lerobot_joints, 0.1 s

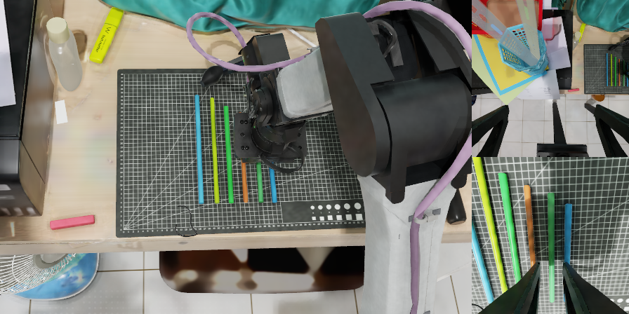R joints 12 129 60 -12 2 12, 362 -146 41, 17 0 -99, 0 -100 0, 23. L joints 13 74 92 -80 5 11, 272 268 452, 47 2 -88, 3 -100 -1, 90. Camera -2 -1 845, 40 -12 -91, -5 -99 11
{"right_j1.pos": 12.5, "right_j2.pos": 129.0, "right_j3.pos": 59.9, "right_j4.pos": -11.7, "right_j5.pos": 2.1, "right_j6.pos": 12.4, "right_grip.pos": 26, "left_j1.pos": 13.0, "left_j2.pos": 74.4, "left_j3.pos": 91.5, "left_j4.pos": -79.8, "left_j5.pos": 5.1, "left_j6.pos": 10.5, "left_grip.pos": 100}

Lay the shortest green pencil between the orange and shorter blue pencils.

{"right_j1.pos": 15.5, "right_j2.pos": 112.8, "right_j3.pos": 49.8, "right_j4.pos": -11.6, "right_j5.pos": 4.1, "right_j6.pos": 15.0, "right_grip.pos": 70, "left_j1.pos": 13.0, "left_j2.pos": 74.4, "left_j3.pos": 91.5, "left_j4.pos": -79.8, "left_j5.pos": 5.1, "left_j6.pos": 10.5, "left_grip.pos": 100}
